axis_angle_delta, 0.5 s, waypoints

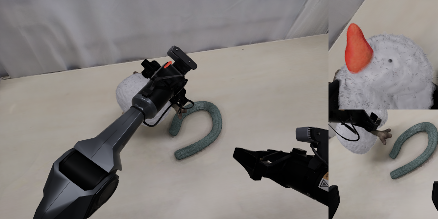R 196 -198 256, 70 42 -58, 6 -84 -54, 100. L 501 -46 147, 61 -3 -79, -63 -63 -46, 79. Camera 25 24 746, 53 -8 -84, -15 -99 0

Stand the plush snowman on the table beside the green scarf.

right position: 2.3 9.0 3.5; rotation: 0.59 0.81 0.03 34.2
left position: -11.1 4.7 14.1; rotation: -0.14 -0.88 -0.46 20.1; gripper: 3.8
